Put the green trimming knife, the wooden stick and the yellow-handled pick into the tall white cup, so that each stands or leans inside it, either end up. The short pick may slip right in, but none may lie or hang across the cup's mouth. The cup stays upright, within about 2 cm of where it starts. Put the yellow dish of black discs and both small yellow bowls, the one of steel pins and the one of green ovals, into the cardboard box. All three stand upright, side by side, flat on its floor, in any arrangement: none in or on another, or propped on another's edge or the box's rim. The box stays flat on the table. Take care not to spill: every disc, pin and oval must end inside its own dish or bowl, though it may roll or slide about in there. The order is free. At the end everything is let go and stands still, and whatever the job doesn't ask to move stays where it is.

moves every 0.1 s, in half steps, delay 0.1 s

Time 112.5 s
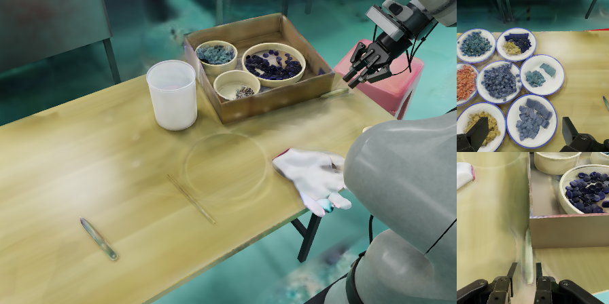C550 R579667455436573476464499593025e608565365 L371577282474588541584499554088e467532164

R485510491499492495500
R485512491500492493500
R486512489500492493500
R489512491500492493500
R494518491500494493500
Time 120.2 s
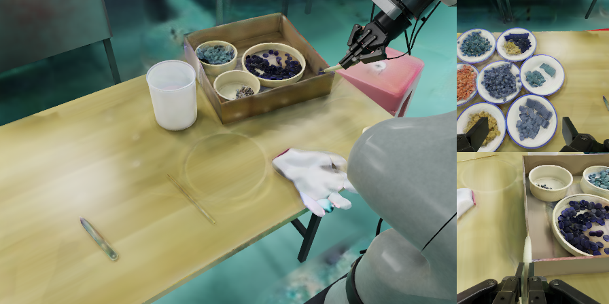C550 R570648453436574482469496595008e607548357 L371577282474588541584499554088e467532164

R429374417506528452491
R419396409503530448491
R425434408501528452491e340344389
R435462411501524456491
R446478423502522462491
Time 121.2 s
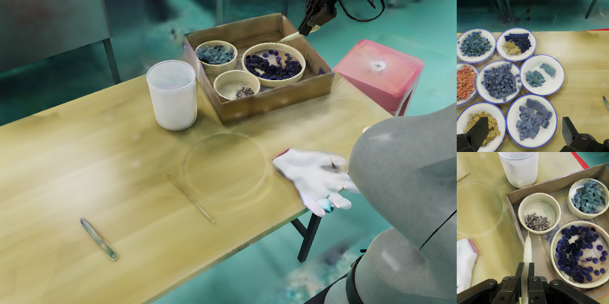C550 R538619440464593498494500600008e573510333 L371577282474588541584499554088e467532164

R462480458503516472491
R462476458503516472491
R455472459504518470491
R471478464504514474491
R470474461503514472491
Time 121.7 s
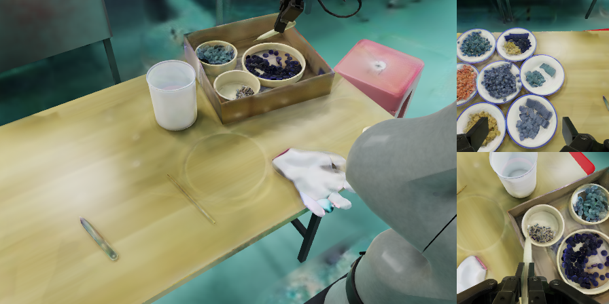C550 R524615435474597500503501600008e562506326 L371577282474588541584499554088e467532164

R470472461502516471491
R462466458501518468491
R479474466502514471491
R478470470501514468491
R474468473502514466491
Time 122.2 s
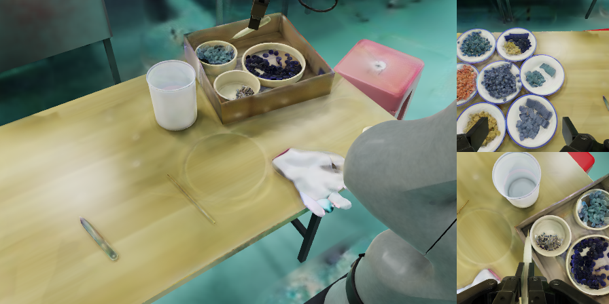C550 R511610430483598501512501599008e553505321 L371577282474588541584499554088e467532164

R463464473500516465491
R474470482500512472491
R465486484499514471491
R459502487497518470491
R442514488494520471491
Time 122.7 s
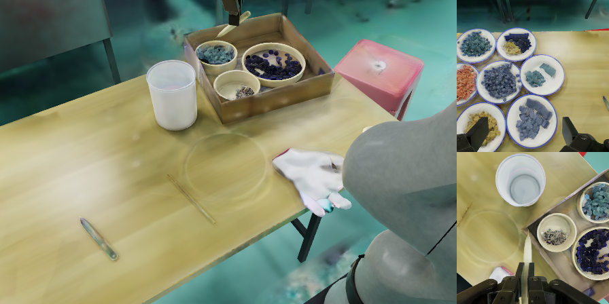C550 R501605424499600501521499598008e550505319 L371577282474588541584499554088e467532164

R425534492490520478491e553544637
R424554498486520480491e530560651
R431570502485520479491
R455562508489514484491
R459566513492512483491
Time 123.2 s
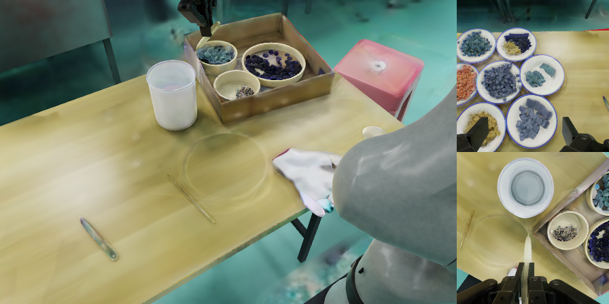C550 R486610419518598495535498594008e555511339 L371577282474588541584499554088e467532164

R466566517493512481491
R464570518493514477491
R471556517494510482491
R469564524497506486491
R474572531501502491491
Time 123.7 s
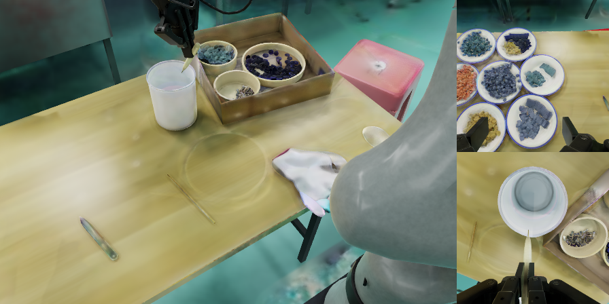C550 R478622419525596487543501590008e549523354 L371577282474588541584499554088e467532164

R479568534502502492491
R478574533501500494491
R475572534503498495491
R476568532505498496491
R481554531505498496491
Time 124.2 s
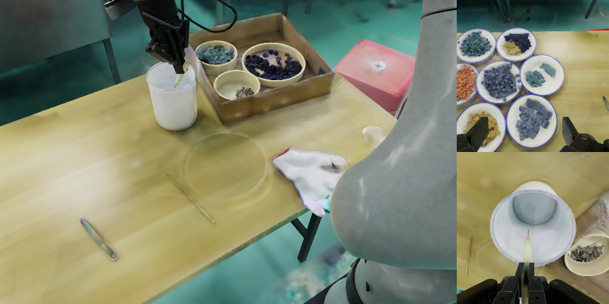C550 R472635421527595484545502589008e544532363 L371577282474588541584499554088e467532164

R485546528507498497491
R489536530507496497491e473524509
R492532528507496497491e475518506
R493526526507496497491
R494522522507496497491
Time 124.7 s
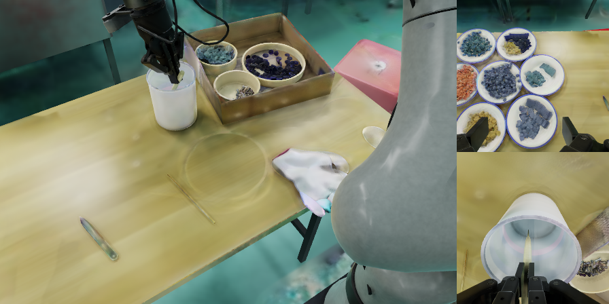C550 R469643423527595484546502589008e540538366 L371577282474588541584499554088e467532164

R495520520505496499491
R496520521505496499491
R498522522505496499491
R499520521507496497491
R501516522507496497491
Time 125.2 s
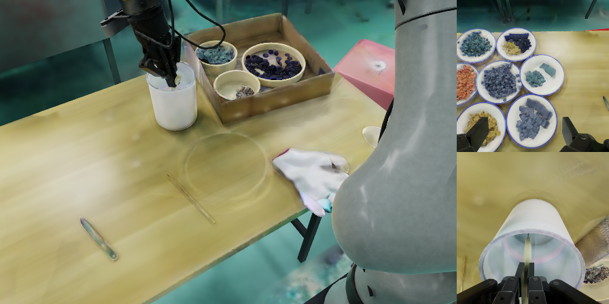C550 R466646424527595484546502589008e538540367 L371577282474588541584499554088e467532164

R504510521507496497491
R505506519507496497491
R506504520507496497491
R507504519507496497491
R505504515507496497491
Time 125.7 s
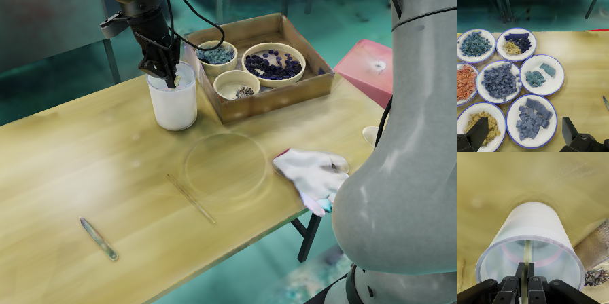C550 R466647425528595484546501589008e538541368 L371577282474588541584499554088e467532164

R504504509
R502502504
hold
hold
hold
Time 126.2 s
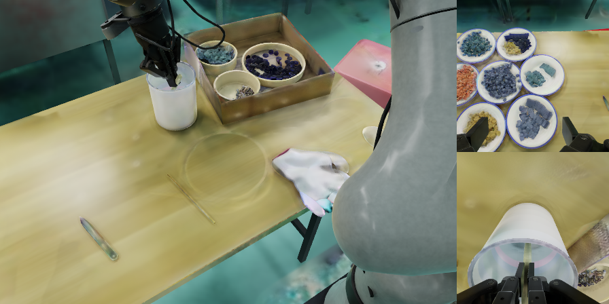C550 R466648427529595487544499590008e537542367 L371577282474588541584499554088e467532164

hold
R501500498500500500518
R501500498500500500518
R501500498500500500518
R501500498500500500509
hold
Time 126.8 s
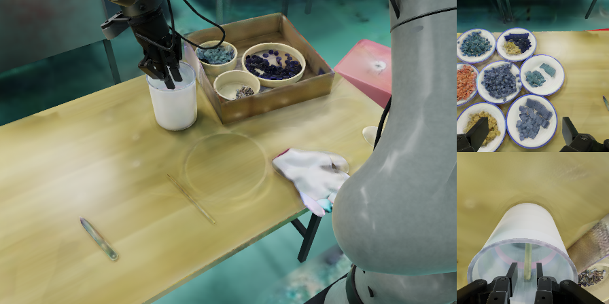C550 R467648427529595487544499590026e537542367 L371577282474588541584499554088e467532164

hold
hold
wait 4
R498476499
R496454502
R489410498501500503500
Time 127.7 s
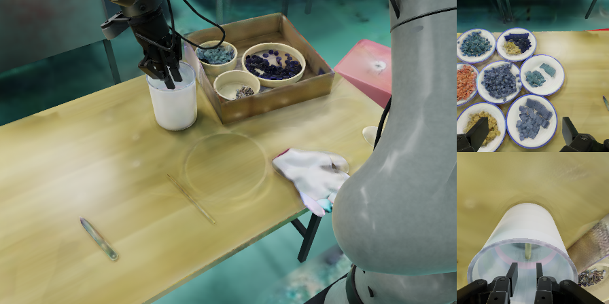C550 R466648427529595487544499590026e537541367 L371577282474588541584499554088e467532164

R484370492501502505500
R479378461503504511500
R478400428504508516500
R483434405505510519500e546398425
R492470390507512519500e548398417
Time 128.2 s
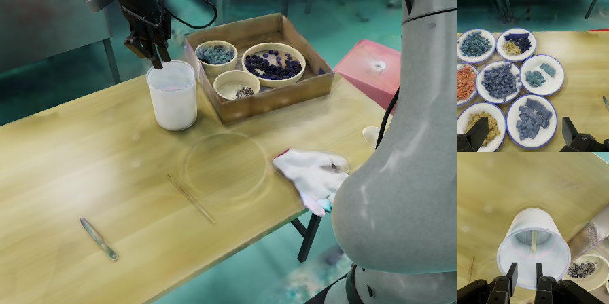C550 R460632424522597491546498589026e539534362 L371577282474588541584499554088e467532164

R500492385508512517500
R503502383508512517500
R512500411505510510500
R511502416505510510500
R506502417507510511500
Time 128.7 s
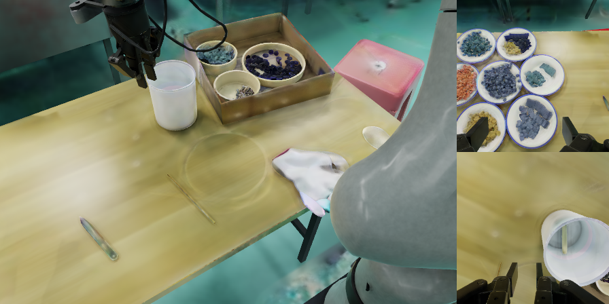C550 R456632407511599496550499587026e545521352 L371577282474588541584499554088e467532164

R496506406508512514500
R503500425505510510500
R506500424508510510505
R503502425510512511505
R497506416511512513505
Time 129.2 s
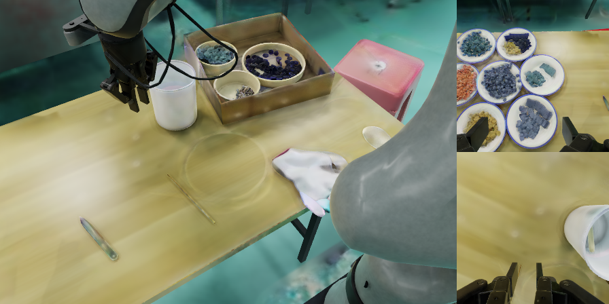C550 R453636393502600499553500585028e546515344 L371577282474588541584499554088e467532164

R503502437509510508500
R506504436509510508500e487462413
R502504436511512509500e484464411
R493508426513512513500
R498500442512510507500
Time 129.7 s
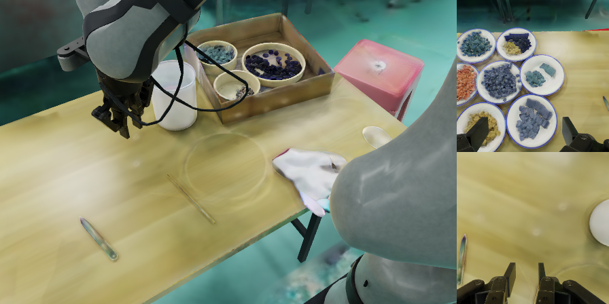C550 R450641379494600502556502583031e546511335 L371577282474588541584499554088e467532164

R497502440514512508500
R492504439515512509500
R487508429516514512500
R493504446514510508500
R494506447516508508500
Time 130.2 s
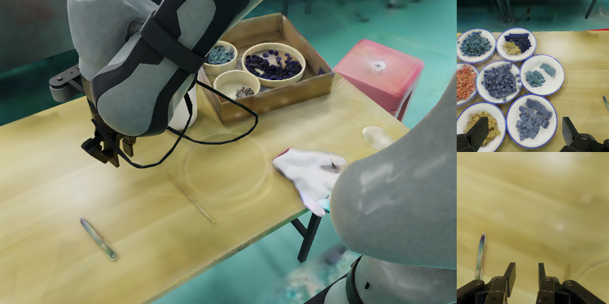C550 R447645364486599507559503580031e543508327 L371577282474588541584499554088e467532164

R492508451518510509500
R486514442519510511500
R490508459515508509500
R488510458515508509500
R484512457517510510500
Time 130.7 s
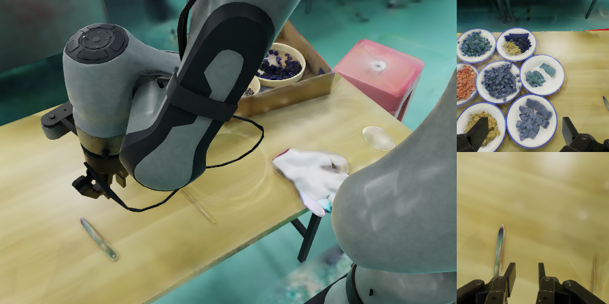C550 R446651351481597513562501578031e540508324 L371577282474588541584499554088e467532164

R478520447518512513500
R481514458512508512500
R478524456509508512505
R475534459507508511505
R471544459507510511505
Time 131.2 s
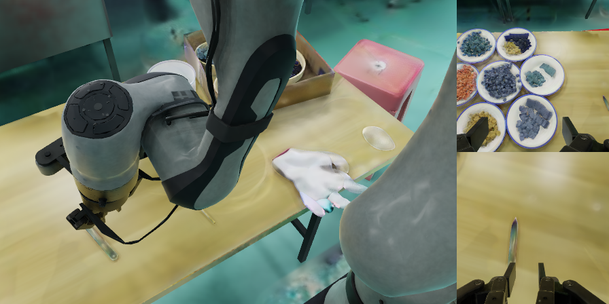C550 R445655340476594523565498576033e536509322 L371577282474588541584499554088e467532164

R465542465505508510500
R464542483506506509500
R464538497506506509500
R467536508506506506500
R469530512506506506500
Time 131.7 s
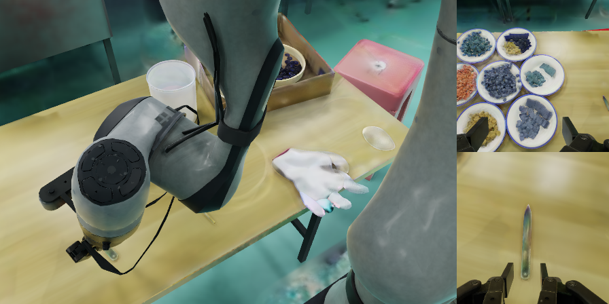C550 R444663332472592527567499574036e529512326 L371577282474588541584499554088e467532164

R470526515504506505500
R470522515504506505500
R473518514506506506500
R473518514506504506500e473518509
R474516512507504504500
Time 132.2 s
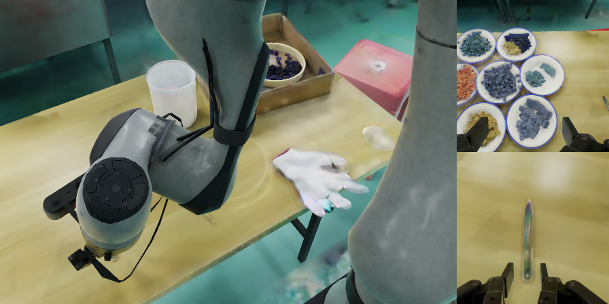C550 R444667331471592527568500573036e526515330 L371577282474588541584499554088e467532164

R473512514507504504500
R472504516507504504500
R472500518505504503500
R474500519505504503500
R476500520505504503500
